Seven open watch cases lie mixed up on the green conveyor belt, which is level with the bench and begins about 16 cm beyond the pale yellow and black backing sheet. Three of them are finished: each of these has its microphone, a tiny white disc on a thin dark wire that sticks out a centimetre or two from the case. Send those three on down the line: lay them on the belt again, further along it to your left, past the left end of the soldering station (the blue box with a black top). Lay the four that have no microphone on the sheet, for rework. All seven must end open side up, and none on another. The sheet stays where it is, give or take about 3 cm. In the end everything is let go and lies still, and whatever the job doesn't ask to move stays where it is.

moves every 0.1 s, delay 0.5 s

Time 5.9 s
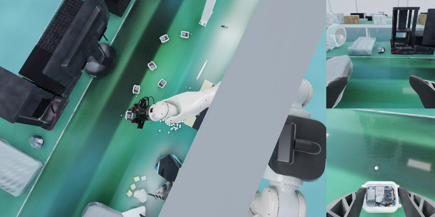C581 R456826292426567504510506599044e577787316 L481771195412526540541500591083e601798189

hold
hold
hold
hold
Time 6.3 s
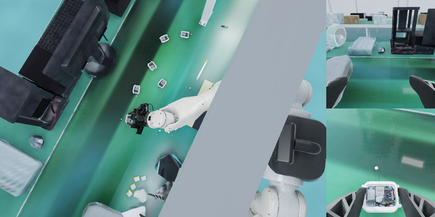C581 R456827288429570510513500599044e572785314 L481771195412526540541500591083e601798189

R500505499
R500511499
R501514499
R501512499
R501509499
R501505498500500500514
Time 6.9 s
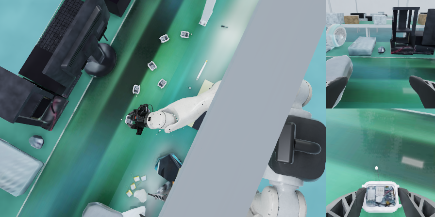C581 R455827287429569510513500599044e572784314 L481771195412526540541500591083e601798189

R501502498500500500513
R501502498500500499510
R501502499
hold
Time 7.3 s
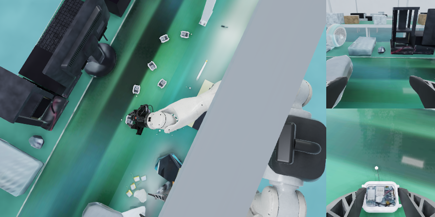C581 R455832288429569510514500599044e572784314 L481771195412526540541500591083e601798189

hold
R503491499
R505482499
R508470508499499501512
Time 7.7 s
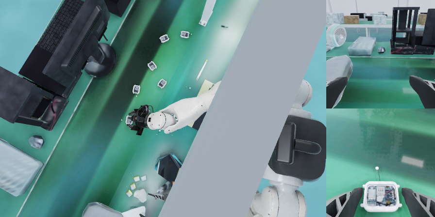C581 R455832287429569510514500599055e572784313 L481771195412526540541500591083e601798189

R511463519499499501512
R506475515500500501506
R501492504e500498507
R502502500e499498504
hold
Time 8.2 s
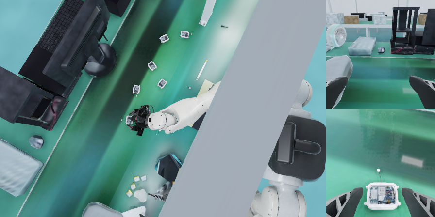C581 R457827287429570510513500599057e573785314 L481771195412526540541500591083e601798189

hold
hold
R501501508e501499506
R505508528500500498500e505496523
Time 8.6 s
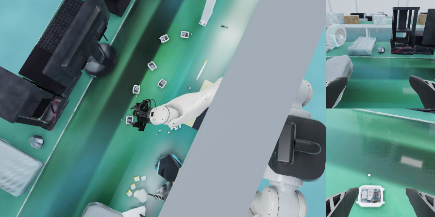C581 R459820292429570509513500599066e575785318 L481771195412526540541500591083e601798189

R511515551500500495500e510490541
R515513568500501495500e514484552
R518508570500501495500e518480552
R518504560500501496500e517480543
R513501538e512486527
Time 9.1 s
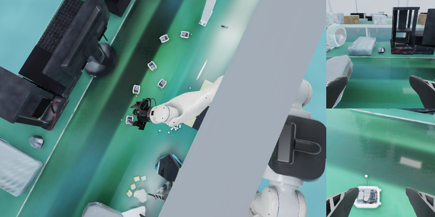C581 R460821295429570509513500599066e575784322 L481771195412526540541500591083e601798189

R505500514e505494511
hold
R501500498
hold
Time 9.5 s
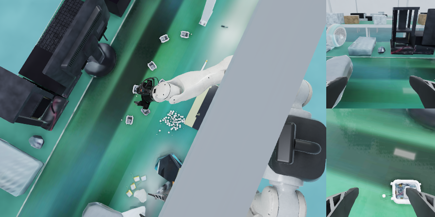C581 R466826321435576509514500599066e580779340 L481771195412526540541500591083e601798189

hold
hold
hold
R496505500499501499500
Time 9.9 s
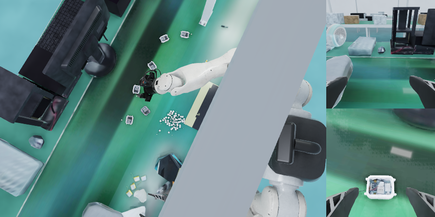C581 R468826328436576510514500599066e583776346 L481771195412526540541500591083e601798189

R492510501
R490511501
R490511502501502500500
R490511501
R494507500e492495499
R496504501500500500489e494494502
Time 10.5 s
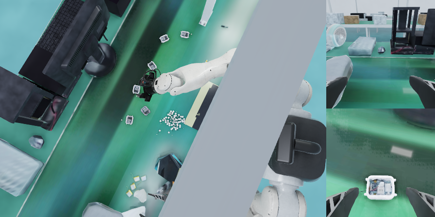C581 R467827328436577509515500599066e582776345 L481771195412526540541500591083e601798189

R496503503500500500489
R497503502500500500460
R498501500501500500460
R499500498500500500460
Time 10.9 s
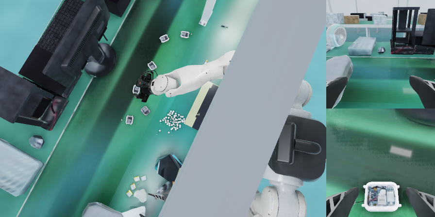C581 R464832328437577510516500599066e579775343 L481771195412526540541500591083e601798189

R499499499500500500460
R499499500500500500460
R499490498
R499480496
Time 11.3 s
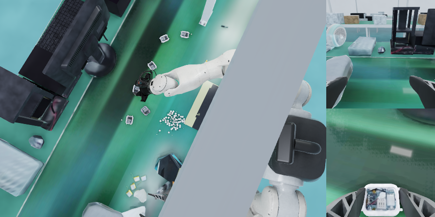C581 R463833329437577510517500599043e578774343 L481771195412526540541500591083e601798189

R496464485
R495455476
R494469479
R497489492e496494502
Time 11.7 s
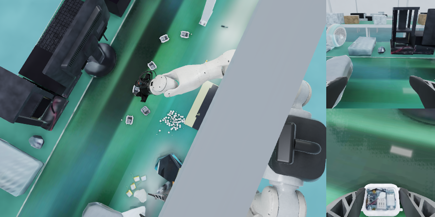C581 R463833328437577510517500599044e577774343 L481771195412526540541500591083e601798189

Re498495504
R499498501
R499498500
R499498500
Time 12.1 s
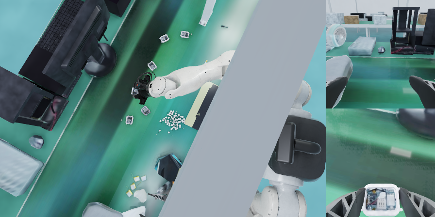C581 R462820322437577511517500599044e576774342 L481771195412526540541500591083e601798189

hold
hold
hold
hold
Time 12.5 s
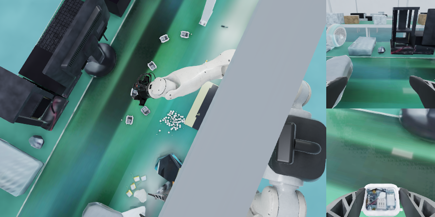C581 R462819321437577510517500599044e575772343 L481771195412526540541500591083e601798189

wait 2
R496503485499497500490e495500496
R487511449498488500490e483497486
R481517408497477500490e471494474
R484518387499471500490e464489466
R491515391501470500490e465484464
R497512414504474501490e471483469
R500507451504484501490e482488480
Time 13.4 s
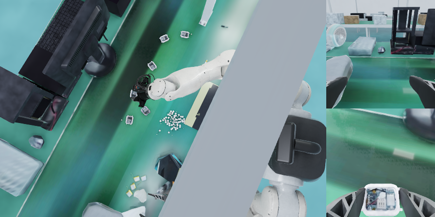C581 R460819316436577507512501599044e573772341 L481771195412526540541500591083e601798189

R500503483502494500490e493495492
hold
hold
hold
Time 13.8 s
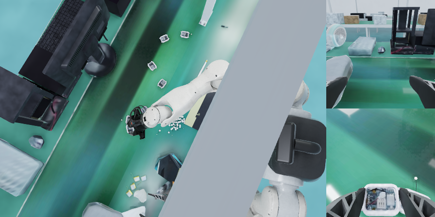C581 R457826271439576479471503596044e561768328 L481771195412526540541500591083e601798189

hold
R500507500
R500512500
R501515501
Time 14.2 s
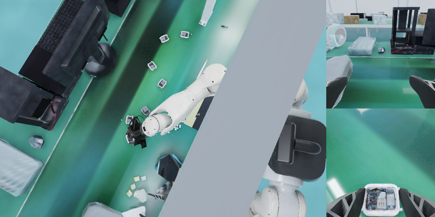C581 R457827263441577475462500592044e557765324 L481771195412526540541500591083e601798189

R501512500
R501510500
R501505500500500500514
R502503500500500500513
R501502500500500500510
R501502500
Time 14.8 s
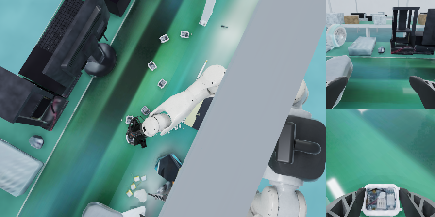C581 R456831263441577475462500592044e557766323 L481771195412526540541500591083e601798189

hold
hold
R502492502
R504483502
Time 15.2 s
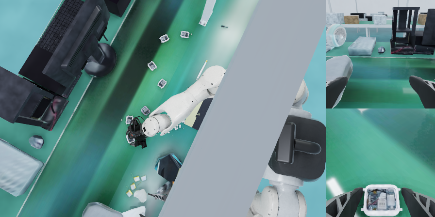C581 R456832263441577475462500592054e557766323 L481771195412526540541500591083e601798189

R510470511500500500512
R515461520499500500512
R509474514499500501506
R503492502e500493508
R502501499e498495503
R499499503
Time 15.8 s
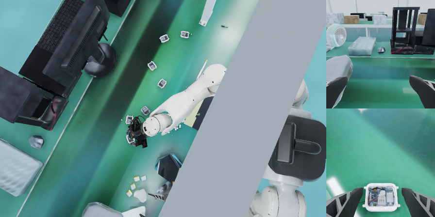C581 R458828264441577476462500592057e558766325 L481771195412526540541500591083e601798189

R499499502
hold
hold
hold
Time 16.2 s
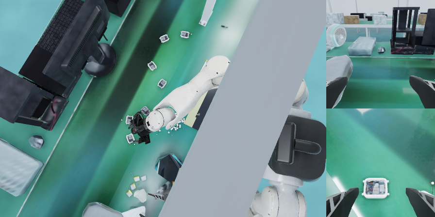C581 R461820268441577475462501592066e560764332 L481771195412526540541500591083e601798189

hold
R500500504e501499503
R499501511500499502500e504497510
R500503521499496504500e508493520
R504505531499494504500e513490529
R508507538499493504500e518487533
R514507540499491505500e521485535
R523509542499489504500e525483536
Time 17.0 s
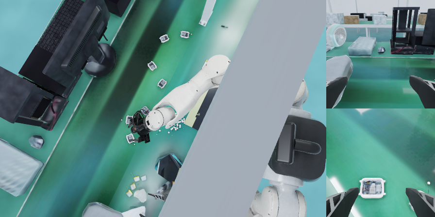C581 R461820270440576475462500592066e560763334 L481771195412526540541500591083e601798189

R530510539500488501500e526482533
R533510536500488500500e526483528
R533507529499489500500e524485523
R529507523500492499500e519489517
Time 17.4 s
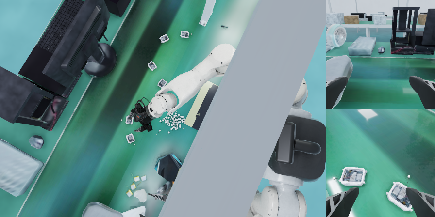C581 R463822283438571467453500588066e566758346 L481771195412526540541500591083e601798189

R519504512500495499500e511493509
R508501503e504497503
hold
hold
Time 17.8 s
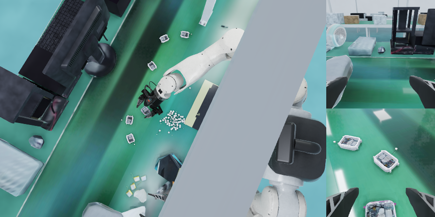C581 R474825299443569455438499578066e576752358 L481771195412526540541500591083e601798189

hold
hold
hold
hold
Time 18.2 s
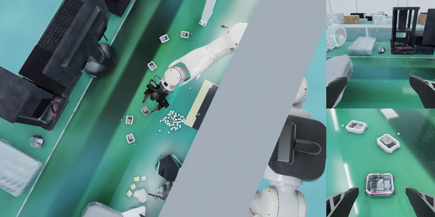C581 R481827304446570452434500575066e580749362 L481771195412526540541500591083e601798189

hold
R496504497
R493509495
R492512493500499500500
R494513494
R493512494500499499500
R496509496
R497506498500500500489
R498506498500500500489
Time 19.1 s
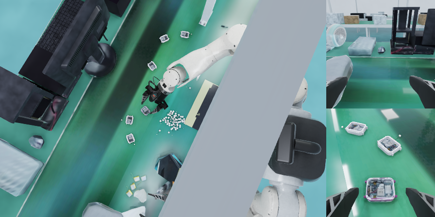C581 R479828302446569452433500574066e578750361 L481771195412526540541500591083e601798189

R499505498500500499460
R500503499500500499460
R501502500500500500460
R501502500500500500460
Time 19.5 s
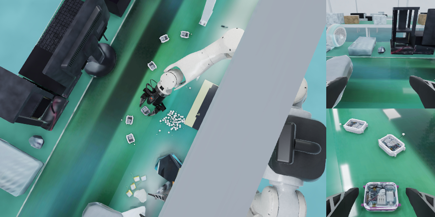C581 R476831300447569451432500573063e575752358 L481771195412526540541500591083e601798189

R501502500500500500460
R503492501
R505483501
R513466503
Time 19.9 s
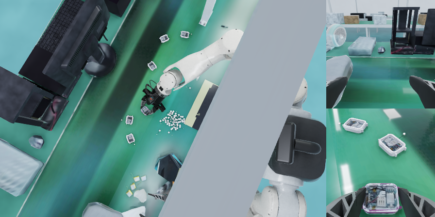C581 R476832299447569451432500573044e575752357 L481771195412526540541500591083e601798189

R522455504
R514471502
R503490498
hold
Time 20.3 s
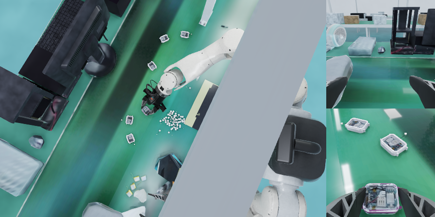C581 R477831299448569451431500573044e576751359 L481771195412526540541500591083e601798189

hold
hold
R505501497501498500490e501499501
R519503487501489501490e504496503
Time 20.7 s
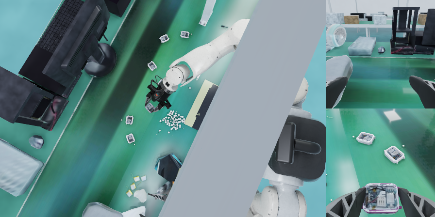C581 R483818301447569450431500573044e582746365 L481771195412526540541500591083e601798189

R540506477501478503490e508492506
R562510472501470503490e513489508
R582515472501465500490e515488509
R592516478501463498490e515488508
R592514487501465497490e515489507
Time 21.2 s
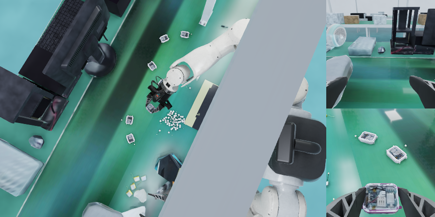C581 R485818299449569449429499570044e583745365 L481771195412526540541500591083e601798189

R577510494500472496490e512492506
R549505498500483497490e508495503
R519502500500494499490e503498501
R504500500
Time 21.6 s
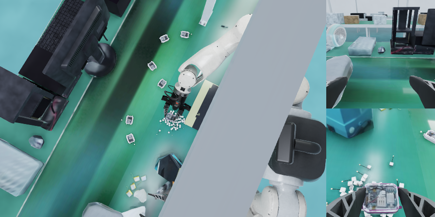C581 R514823289476569432405496530044e588741368 L481771195412526540541500591083e601798189

hold
hold
hold
R500506500
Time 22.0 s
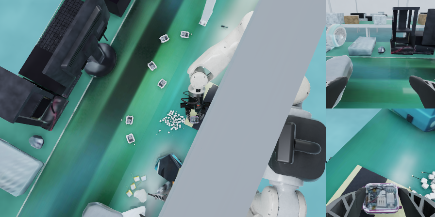C581 R540827287503570428400500496044e592738370 L481771195412526540541500591083e601798189

R500512500
R500515500
R500512500
R501509500
R501505500500500500514
R501503500500500500513
